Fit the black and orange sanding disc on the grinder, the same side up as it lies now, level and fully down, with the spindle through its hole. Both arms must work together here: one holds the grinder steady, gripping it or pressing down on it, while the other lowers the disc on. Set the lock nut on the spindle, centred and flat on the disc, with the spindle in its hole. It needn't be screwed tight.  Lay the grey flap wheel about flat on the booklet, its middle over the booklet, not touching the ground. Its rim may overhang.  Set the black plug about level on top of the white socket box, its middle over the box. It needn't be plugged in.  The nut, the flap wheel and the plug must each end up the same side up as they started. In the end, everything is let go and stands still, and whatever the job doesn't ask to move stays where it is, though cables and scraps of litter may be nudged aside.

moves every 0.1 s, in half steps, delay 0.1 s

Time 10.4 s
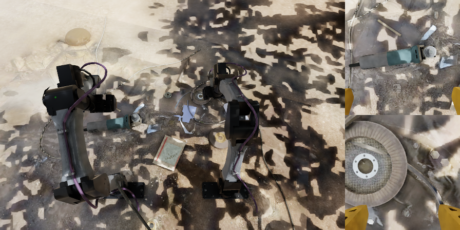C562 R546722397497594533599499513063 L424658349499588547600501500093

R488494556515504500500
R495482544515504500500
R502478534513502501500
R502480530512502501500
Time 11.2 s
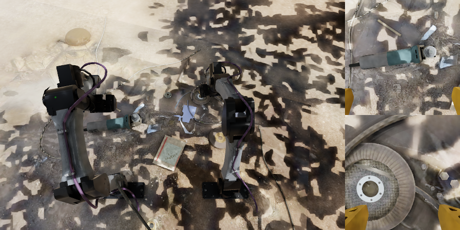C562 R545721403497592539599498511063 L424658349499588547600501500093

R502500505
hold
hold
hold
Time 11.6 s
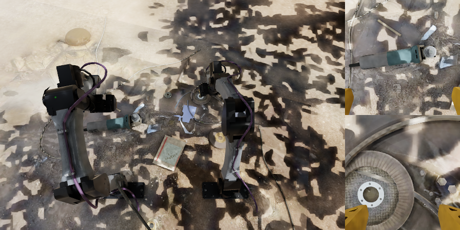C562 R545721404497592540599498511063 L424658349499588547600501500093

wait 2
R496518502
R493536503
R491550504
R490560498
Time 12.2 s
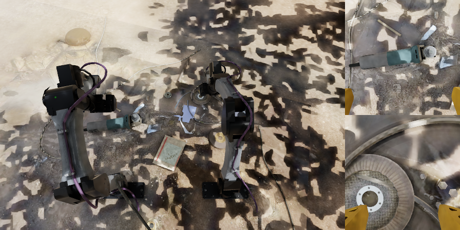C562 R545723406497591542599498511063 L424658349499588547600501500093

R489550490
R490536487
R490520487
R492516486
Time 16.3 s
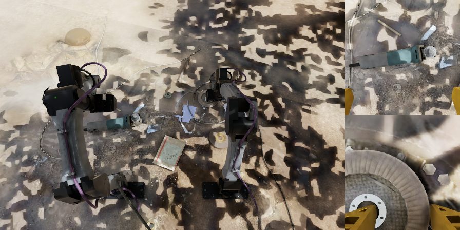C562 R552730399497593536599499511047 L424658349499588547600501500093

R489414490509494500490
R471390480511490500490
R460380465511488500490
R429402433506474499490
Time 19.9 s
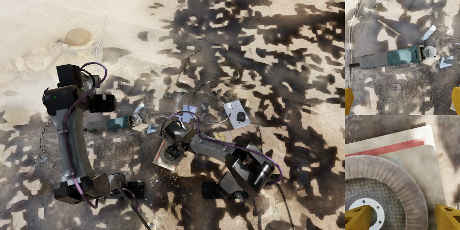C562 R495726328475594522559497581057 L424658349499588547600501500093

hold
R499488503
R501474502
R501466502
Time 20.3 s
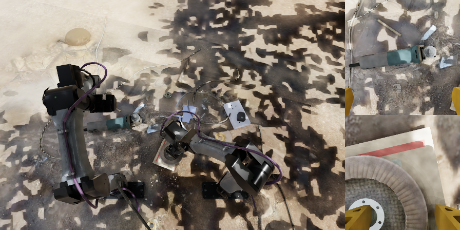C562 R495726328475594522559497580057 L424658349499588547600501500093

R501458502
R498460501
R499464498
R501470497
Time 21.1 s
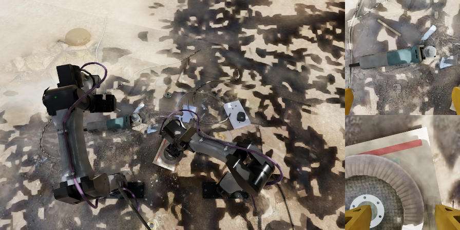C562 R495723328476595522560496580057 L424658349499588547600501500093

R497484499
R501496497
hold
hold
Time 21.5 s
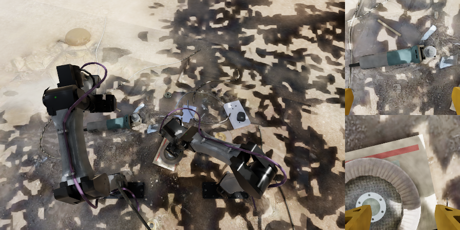C562 R495721328476594523560496580057 L424658349499588547600501500093

hold
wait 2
R498488501494516501500 L490516502496486495500
R498476501488532497500 L480530505491470489500
R512466503482552495500 L467554508483450481500
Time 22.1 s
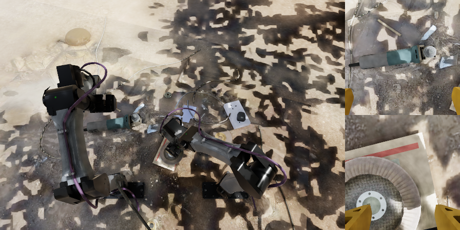C562 R495719328476595522563498577057 L424659349499589546600499503093

R529472502475566489500 L454570514480432474500
R587502507469570485500 L445578518476420471500
R634526515468570482500 L443578519477416473500
R671542520465572481500 L443576519477414473500
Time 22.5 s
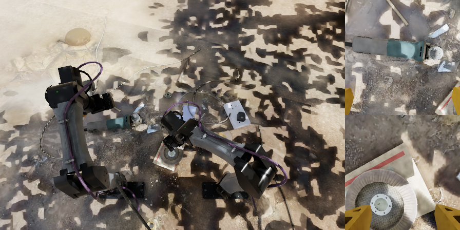C562 R501713333483596521584503554057 L417671350499594533592488536093

R675542514464568483500 L444578516477412473500
R666540503466560487500 L443578515477412473500
R653536499467554491500 L445580514475412474500
R626538492468542492500 L447580513474412472500
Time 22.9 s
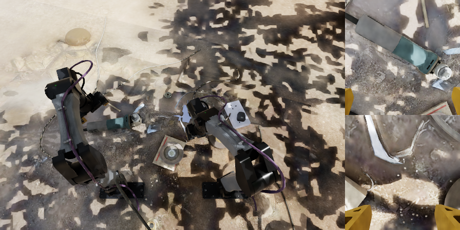C562 R528715340496599515599501516057 L409683353501598520567485572093

R604540488467532495500 L450580511474412472500
R571542488471524498500 L453576512476412471500
R549538491475520498500 L454572514478414470500
R525528491482510499500 L459564516481418471500
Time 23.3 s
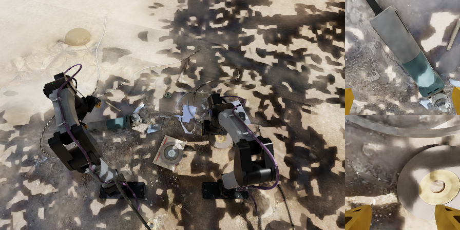C562 R543719341501600505600499496057 L400697354508599506530492595093

R510520489485504500500 L461558520481420471500
R505516487489502500500 L472544517485434476500
R505514487489500500500 L482532513488446479500
R504516485489500500500 L496516506492464486500
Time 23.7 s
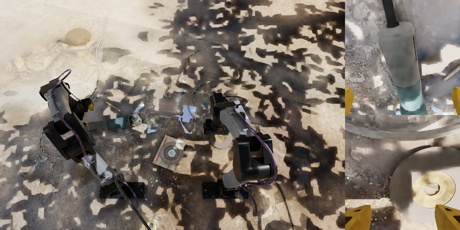C562 R544720341501600504600499495057 L394706356517599502496499600093

R504516485489500500500 L502502505495478489500
R504514485489500500500 L504498505497488493500
R503510488492500501500 L505498502497492493500
R500506491495500502500 L505500498497494493500
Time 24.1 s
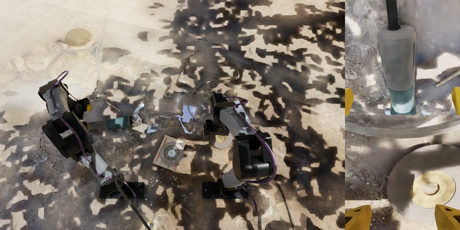C562 R545722340501600500600499494057 L393706357518598503489499599093

R498504495 L505502498497494493500
R498502495 L506500495497496493500
R498502496 L506500493496496495500
R498502496 L505498491
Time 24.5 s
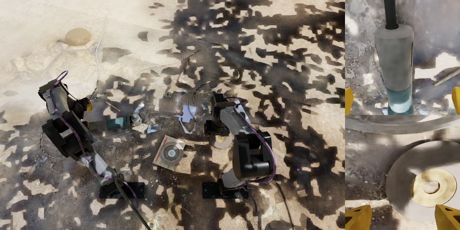C562 R544722340500600499600500494057 L393707358520598503487499599093

L505498491
L505500491
L504500494
L502500495
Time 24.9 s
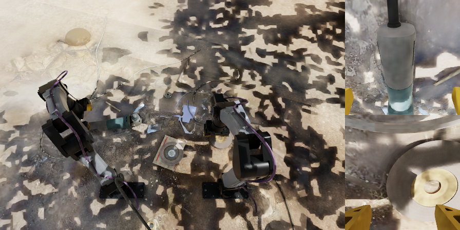C562 R544722340500600499600500494057 L394706358521598502486501599093

hold
hold
hold
hold
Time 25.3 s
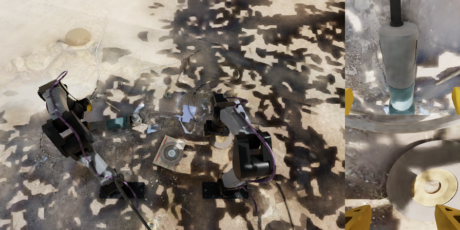C562 R544722340500600499600500494057 L394706357521598502486501599093

R502516499
R505528502
R505536506
R506534517
R502520523509500500500
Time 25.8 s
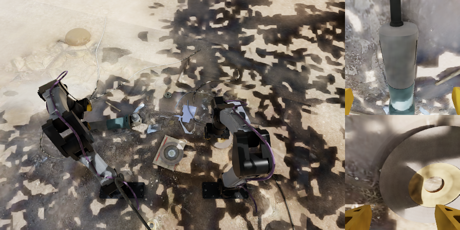C562 R545727337500600494600499494057 L394706357521598502486501599093

R501510526511500500500
R500502524511500500500
R499502522511500500500
R500502520509500500500
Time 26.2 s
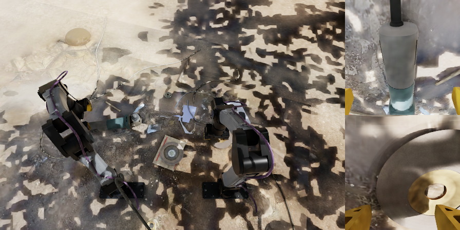C562 R545728338500600495600499494057 L394706357521598502486501599093

R500502520509500500500
R501506517506500499500
R501512513
R501516506
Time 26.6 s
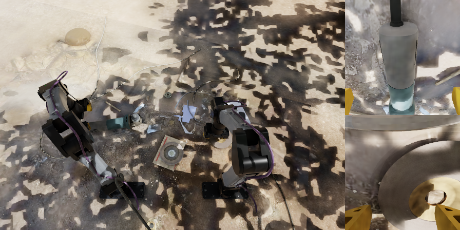C562 R545728340500600498600500494057 L394706357521598502486501599093

R502516504
R502510504
R500506504
R502502504
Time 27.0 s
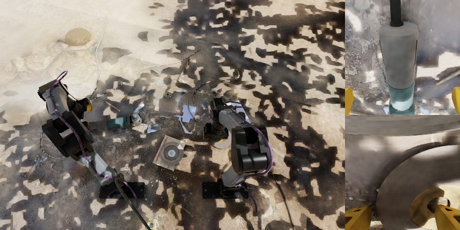C562 R545730340500600498600500494057 L394706357521598502486501599093

hold
R501502502502500499481
R500502500502500499481
R500500500502500499488
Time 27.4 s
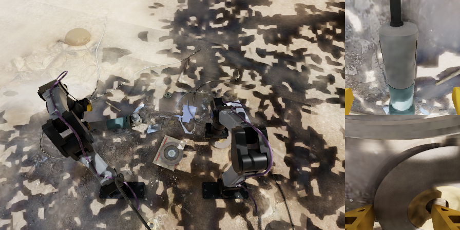C562 R545730340500600498600500494050 L394706357521598502486501599093

R502500499500500500488
R502500499500500500488
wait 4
R501500497500500500514
R501500497500500500508
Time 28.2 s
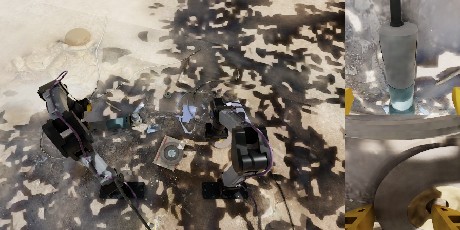C562 R545730340500600498600500494051 L394706357521598502486501599093

R501500497500500500505
R500496504
R497496503
R498496505
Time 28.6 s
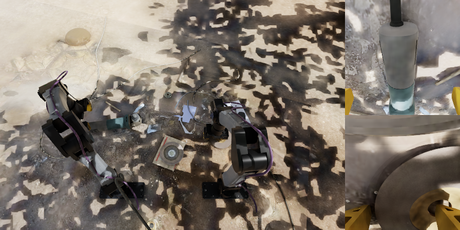C562 R545731339500600498600500494057 L394706357521598502486501599093

R499496503
R498480505
R498462505
R498456505517500499500
R498450505532500499500
R497458499549500498500
R496474500561500495500
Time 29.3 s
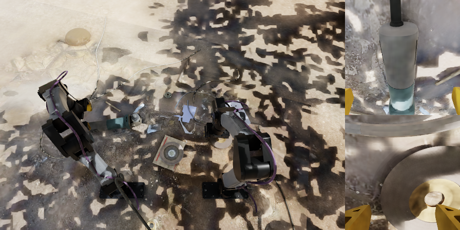C562 R545725339499599510600501494057 L394706357521598502486501599093

R497484508558500494500
R499482527558502494500
R502480539544506496500
R503482536531506497500
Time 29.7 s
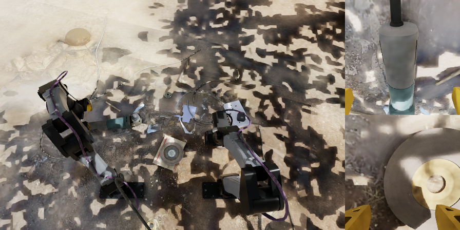C562 R544725335500595532600500498057 L394706357521598502486501599093

R504484533521508497500
R502486525514508498500
R503488521513506499500
R503488516510506498500
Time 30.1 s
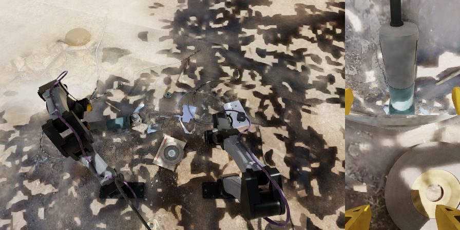C562 R545724338501593537600500497057 L394706357521598502486501599093

R502490514508506499500
R502492510506504499500
R501494506
R500496504
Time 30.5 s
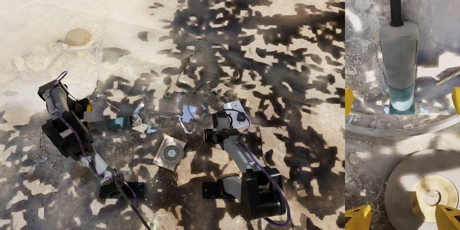C562 R545723340502592540600500495057 L394706357521598502486501599093

hold
hold
hold
R500512500
R501522502
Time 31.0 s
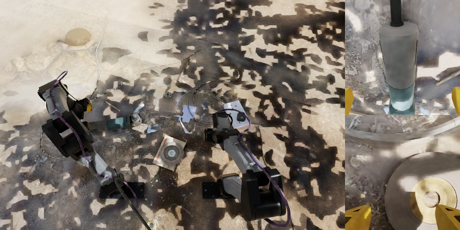C562 R545723340502591541600500494057 L394706357521598502486501599093

R503530501
R503534501
R503526501
R503516503
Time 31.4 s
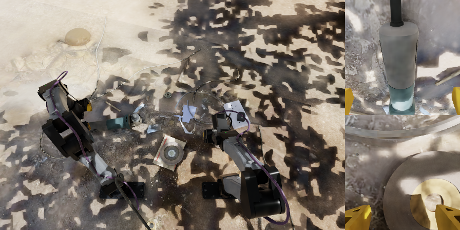C562 R545726340502591541600500494057 L394706357521598502486501599093

R503510501
R502512499
R503512497
R503514497
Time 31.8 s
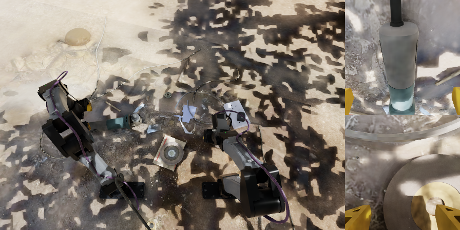C562 R545726341502591542600500494057 L394706357521598502486501599093

R502516495
R500518496
R501518497
R500518500
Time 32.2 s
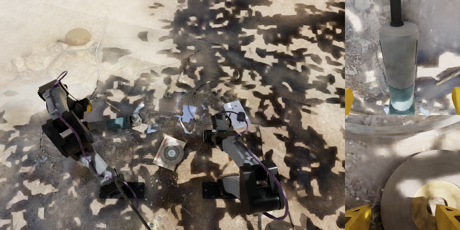C562 R545729340503592540600500494057 L394706357521598502486501599093

R501510502
R499506503
hold
hold
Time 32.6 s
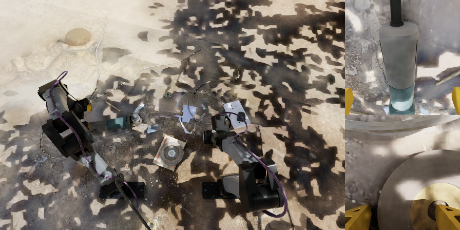C562 R545730340503591541600500494057 L394706357521598502486501599093

R499502498500498500480
R499502498498498501480
R499502498498498501487
R499502498498498501488
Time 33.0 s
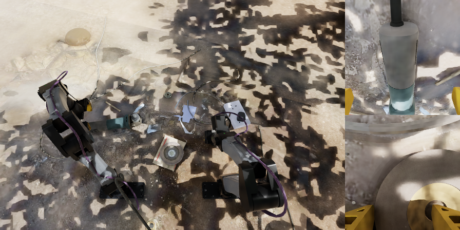C562 R545730341503591541600500494050 L394706357521598502486501599093

R499502498498498501488
hold
hold
hold
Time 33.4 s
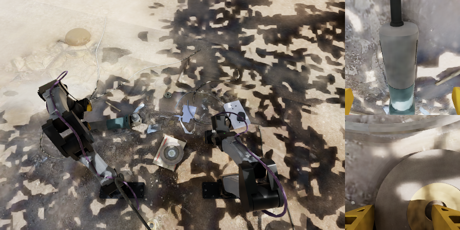C562 R545730341503591541600499495050 L394706357521598502486501599093

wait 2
R499482498498492501490 L503518501
R499462498498484501490 L504534500500498500500
R498440496497476499490 L506548504
R496420500502470499490 L505550511
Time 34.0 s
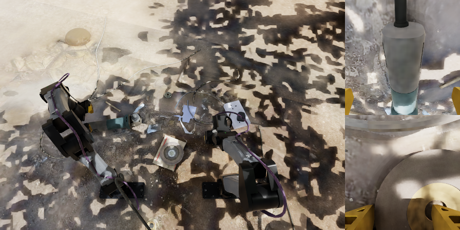C562 R546729340501592538600499499050 L395711355523597499486504599093

R491406504504466500490 L506550517506498504500
R491408500503464501490 L504550518506498504500
R466422498501466502490 L506550519506498504500
R441436500499466503490 L508552523506500504500
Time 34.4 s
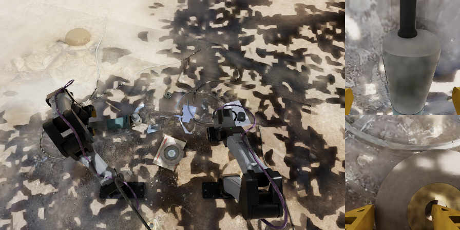C562 R546717342496591540599499514050 L396719354522597499485504599093

R396448507499466503490 L512552517506500504500
R361452516499466503490 L515552513505500502500
R339456526499468503490 L509536511
R337458531501476502490 L505520515505498502500
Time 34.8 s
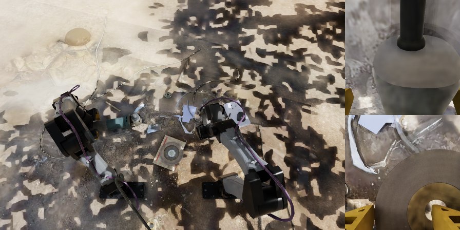C562 R525712344484592536592500539050 L398726353522598500485504599093

R341454536503482501490 L502508519505498502500
R342454538504484500490 L505506515
R342454538504484500490 L506506513
R341454536504484500490 L507504510
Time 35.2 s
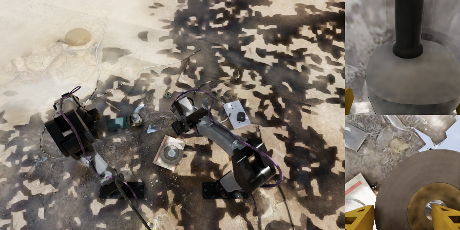C562 R497709350478592532584501555050 L397726355521598502485502599093

R346456534504482498490 L506504508502500499460
R351458529504482498490 L504504505500500500460
R375464523501484497490 L502504504500500500479
R393468515500486496490 L504504498497500499493
